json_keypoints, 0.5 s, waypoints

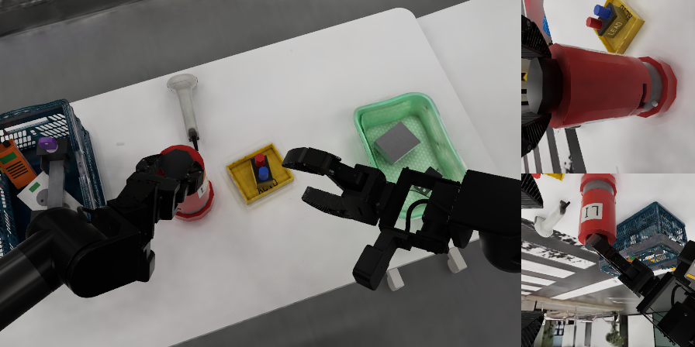R 415 -174 327, 66 65 -38, 30 25 92, 101. L 547 -10 202, 59 -39 -71, 55 84 -1, 58. Camera 129 -21 1166, 34 -12 -93, -34 -94 0
{"right": {"points": [336.3, -251.8, 372.7, 397.3, -189.0, 270.7, 433.1, -159.0, 382.6]}, "left": {"points": [476.2, 37.1, 286.7, 568.1, 22.7, 201.4, 525.5, -42.6, 202.2]}}

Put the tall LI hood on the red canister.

{"right": {"points": [336.1, -251.7, 372.6, 397.1, -189.2, 270.2, 433.1, -159.0, 382.6]}, "left": {"points": [477.4, 35.9, 274.8, 558.2, 4.8, 189.7, 538.4, -26.1, 190.1]}}
